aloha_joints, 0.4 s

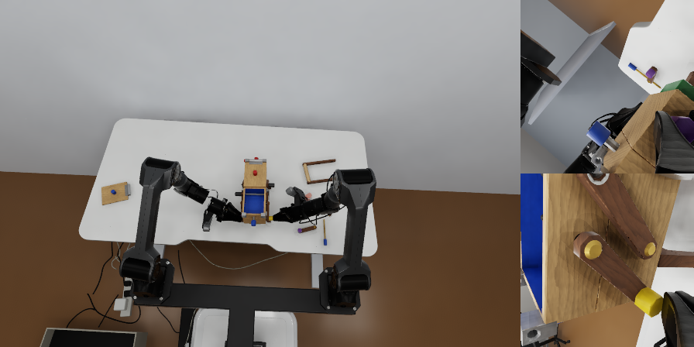R joints 7 130 -42 88 53 -91, 247 -96 98, -3 80 -59, 13 -58 -80, 0. L joints -9 148 -66 -75 72 -53, 241 46 95, -27 -90 -33, 77 1 -64, 17. Camera -146 -27 1200, 47 0 -89, 5 -100 2
[-0.152, 2.579, -1.146, -1.303, 1.249, -0.930, 0.17, 0.115, 2.268, -0.735, 1.540, 0.926, -1.583, 0.00]

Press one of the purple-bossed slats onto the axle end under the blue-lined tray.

[-0.155, 2.578, -1.145, -1.305, 1.249, -0.931, 0.28, 0.115, 2.264, -0.731, 1.545, 0.929, -1.587, 0.00]
